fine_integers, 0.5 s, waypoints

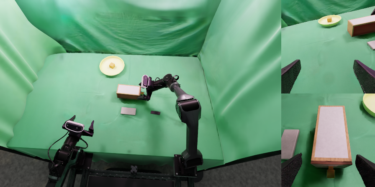R 411 -22 70, 1 75 -67, 100 -3 -1, 100. L 171 281 118, 93 -9 -34, -16 -97 -18, 100. Camera -129 -48 1019, 48 2 -88, 7 -100 1
41089,-2192,6957,-17487,-16958,-7701,9980,17082,28130,11817,-25048,3625,-17675,9980

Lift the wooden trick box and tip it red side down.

41588,999,3972,-17664,-16946,-7891,9980,17082,28129,11817,-25048,3625,-17676,9980
